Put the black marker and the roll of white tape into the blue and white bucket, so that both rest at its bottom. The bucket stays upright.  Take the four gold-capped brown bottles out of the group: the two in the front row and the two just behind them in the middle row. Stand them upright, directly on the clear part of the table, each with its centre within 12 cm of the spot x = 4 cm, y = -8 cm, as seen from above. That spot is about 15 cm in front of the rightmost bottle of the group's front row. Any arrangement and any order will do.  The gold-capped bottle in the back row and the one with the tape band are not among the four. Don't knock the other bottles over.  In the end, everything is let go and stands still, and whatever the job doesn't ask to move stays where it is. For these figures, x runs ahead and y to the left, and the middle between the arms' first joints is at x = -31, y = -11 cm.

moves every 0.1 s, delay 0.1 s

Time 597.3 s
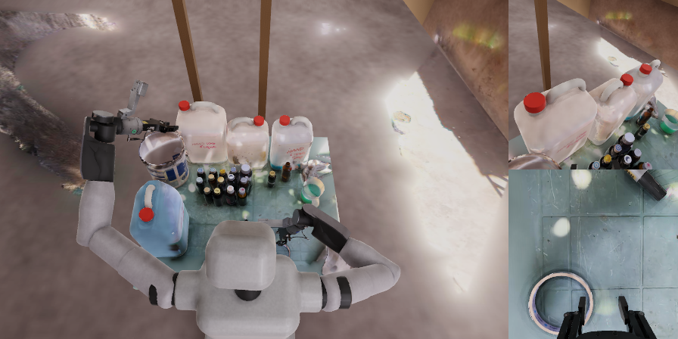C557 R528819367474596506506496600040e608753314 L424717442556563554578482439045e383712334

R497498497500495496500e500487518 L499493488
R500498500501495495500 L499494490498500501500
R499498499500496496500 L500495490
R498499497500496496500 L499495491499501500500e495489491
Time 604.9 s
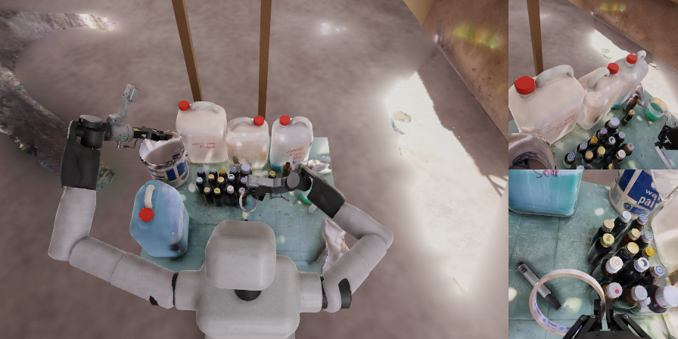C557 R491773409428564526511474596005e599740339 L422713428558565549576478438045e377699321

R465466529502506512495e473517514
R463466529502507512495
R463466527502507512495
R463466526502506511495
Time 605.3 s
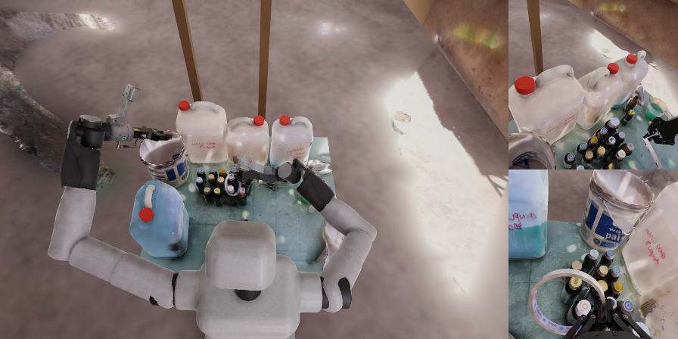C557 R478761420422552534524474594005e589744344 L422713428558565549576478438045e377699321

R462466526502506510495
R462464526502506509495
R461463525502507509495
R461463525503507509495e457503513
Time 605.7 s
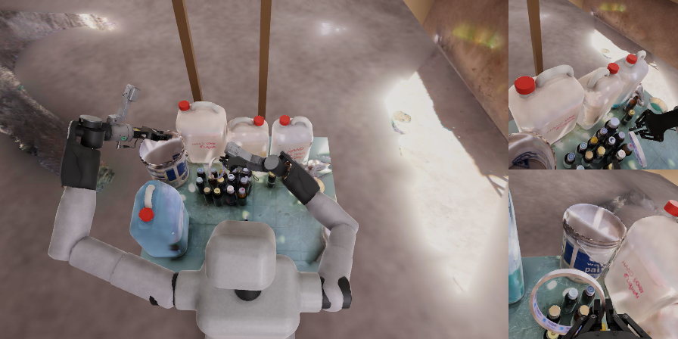C557 R464747431420540544537475589005e575746351 L422713428558565549576478438045e377699321

R460463522503507508496e455501511
R460463521502508508496
R460462520503508508495
R460462520503508507496
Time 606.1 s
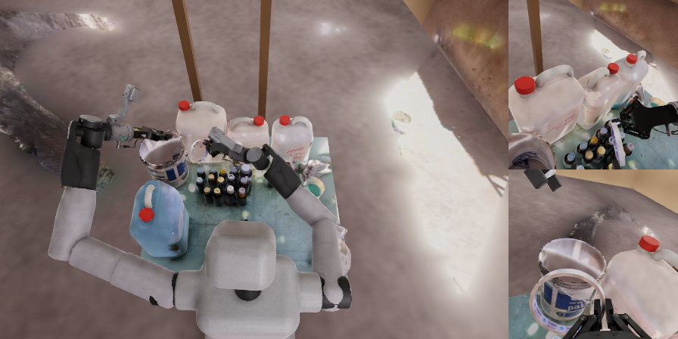C557 R446731442423528557551476582005e556744356 L422713428558565549576478438045e377699321

R466467515502507506496
R472471510502505505496
R486485506501503502496
R495495502e498493502
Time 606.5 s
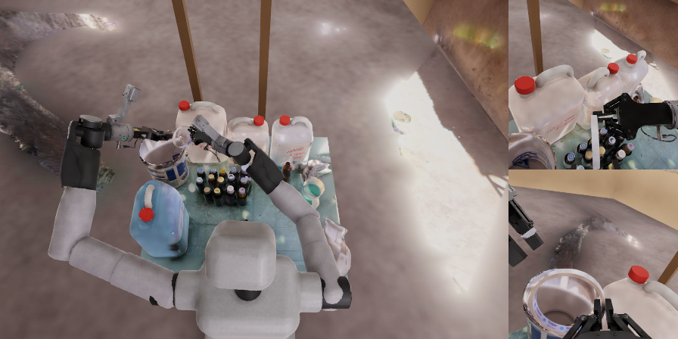C557 R437722445425523562557477579005e546740358 L422713428558565549576478438045e377699321

R501499502e503496502
R502500502
R502500501
hold
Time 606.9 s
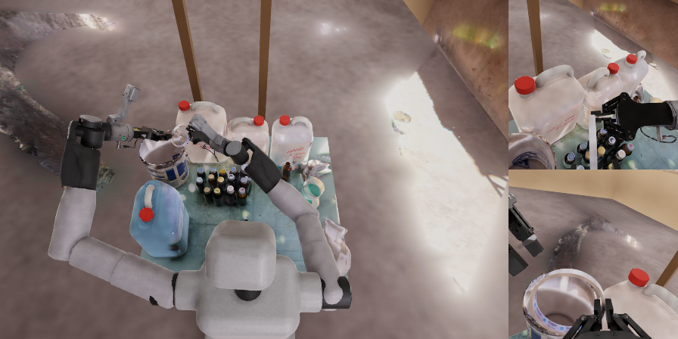C557 R437722446425523562558476578005e545739358 L422713428558565549576478438045e377699321

hold
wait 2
R497497498
R494494496
R489488492
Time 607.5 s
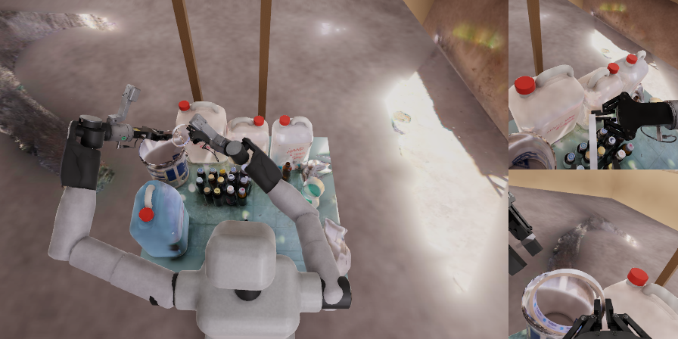C557 R437722445425523562558477578005e544738358 L422713428558565549576478438045e377699321

R486484489
R487485489e498486504
R489487491e502485505
R496493498
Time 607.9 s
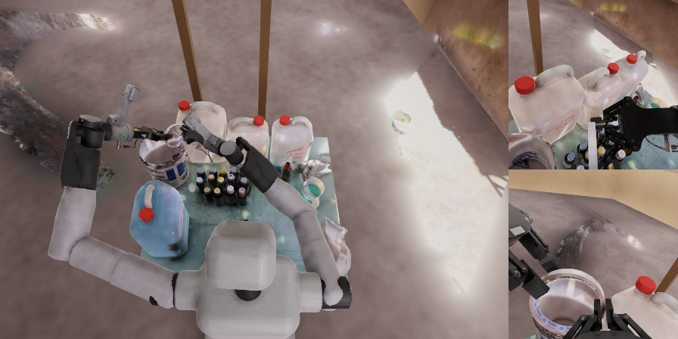C557 R432717442425523562558478578005e543736359 L422713428558565549576478438045e377699321

R498497499
hold
hold
L500500500500500500460
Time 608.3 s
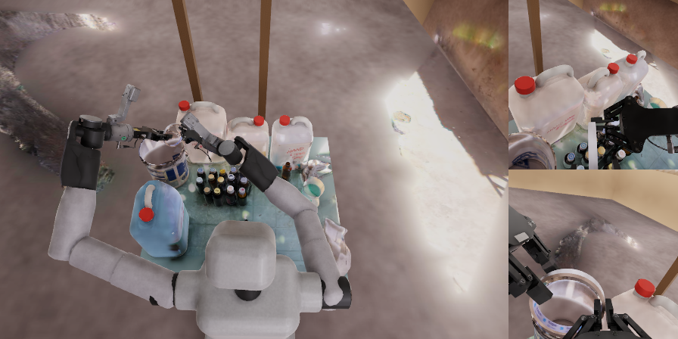C557 R432716442425523562558477578005e543734359 L422713428558565549576478438045e377699321

L500500500500500500460
L500500500500500500470
L501500500500500500489
L501500500500500500491
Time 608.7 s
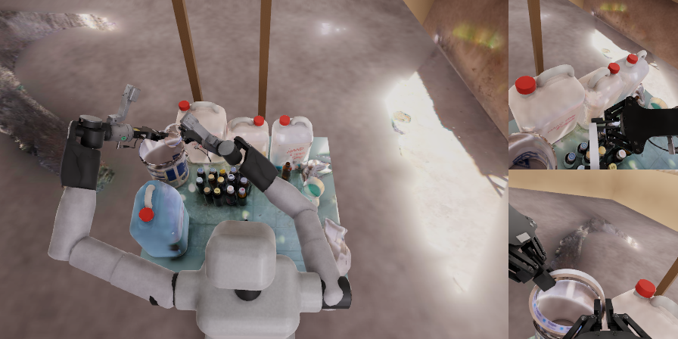C557 R432716441425523562558477578005e543734359 L422713428558565549576479438011e377699321

L501500499500500500491
L501500499500500500491
hold
hold
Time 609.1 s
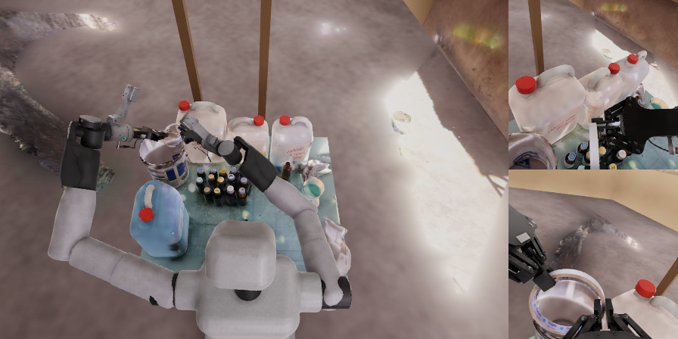C557 R431716441425523562558477578005e543734359 L421713428558565549576479439011e377699321

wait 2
R501500501500500500540
R501500501500500500540
R500500500500499500535
R500499499500499501516 L498501501
R501499500500500500505 L498501501
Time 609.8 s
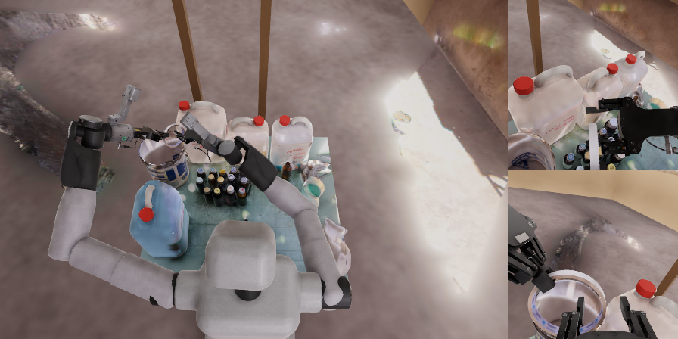C557 R432716442425523562557477578048e543734359 L422712428558565549576478438011e377699321

L498501501
hold
hold
R504496496
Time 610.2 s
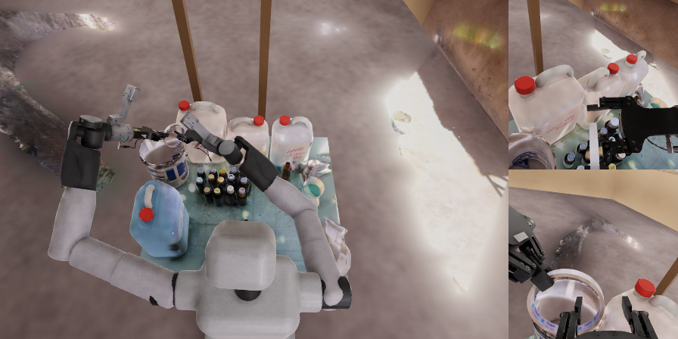C557 R432716442425523562558477578049e544734360 L422713428558565549576479438011e377699321

R508492493
R517486487
R523482483
R530476478e529499502
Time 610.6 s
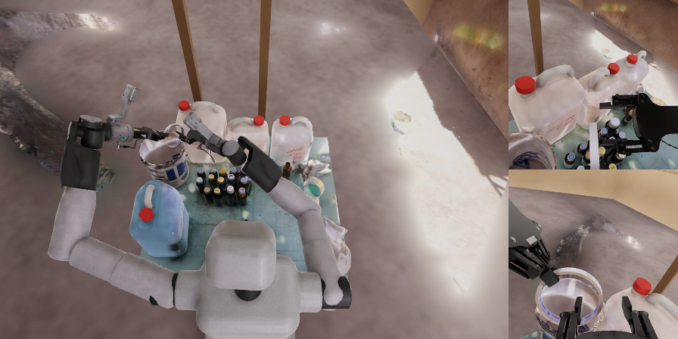C557 R439710435425523561557477579049e550734360 L422713428558565549576479438011e377699321

R535473474e532497501
R535471476
R531472477
R517485487
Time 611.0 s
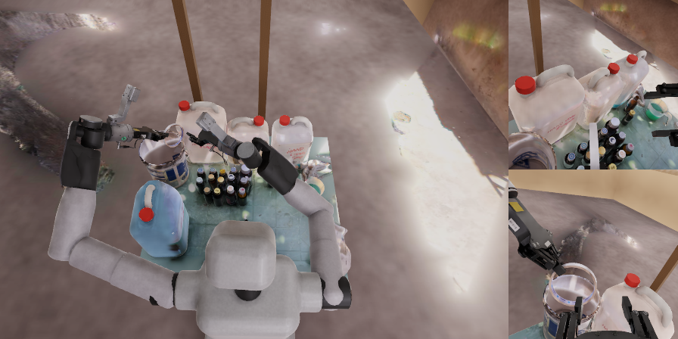C557 R451700426425524562557477579049e558734360 L422713428558565549576479438011e377699321

R505495497
R500502501e504498500
R500502501
R501501501
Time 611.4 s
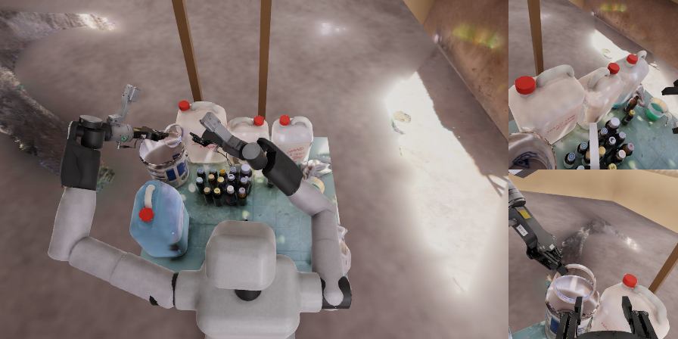C557 R452699425425523562557477579049e560734360 L422713428558565549576479438011e377699321

R501502501
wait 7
R497503498500499500500e500501500
R489511493501496497500e499500500
R478525485502492492500e498498501
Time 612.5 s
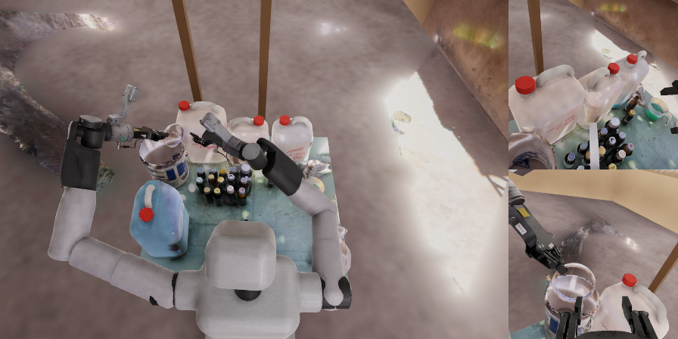C557 R450701424424524560555475580049e560733360 L422713428558565549576479438011e377699321

R470538478502489489500e496496501
R465551470503486485500e495495502
R466565464503483481500e495495502
R470577459503481478500e494494502
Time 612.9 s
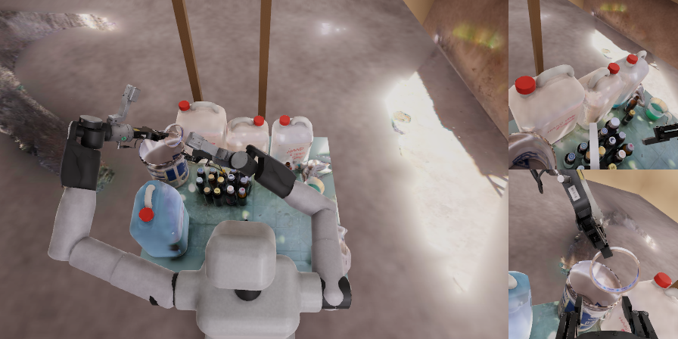C557 R437722412419539545531463588049e559732360 L422713428558565549576479438011e377699321

R479588456502480476500e494493502
R491597454502479473500e494493502
R507602456502478470500e494493502
R524604459500479468500e494493502
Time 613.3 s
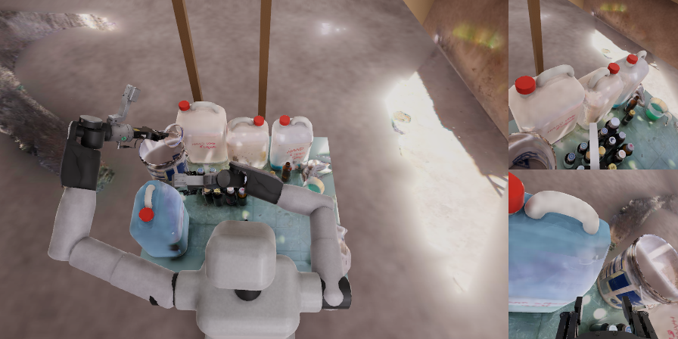C557 R432761393430568522487458590049e557730361 L422713428558565549576479438011e377699321

R540600465500480467500e495492502
R553592471500482467500e495493502
R562580478499484468500e496493501
R566567484499486470500e496494501
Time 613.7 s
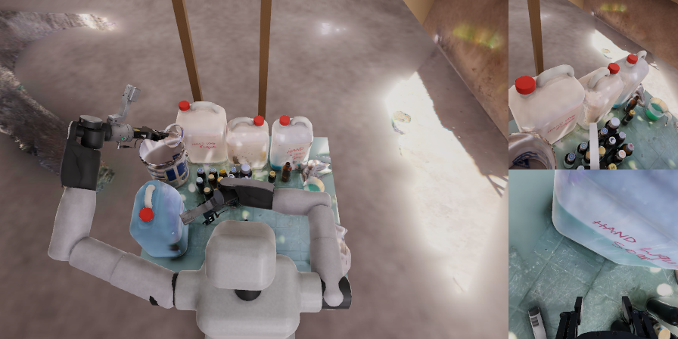C557 R453800379465594504446477581049e555727361 L422713428558565549576479438011e377699321

R565552491500489474500e497494501
R556537495500491478500e498495501
R544524499500494483500e497496501
R525512500500497490500e498498500
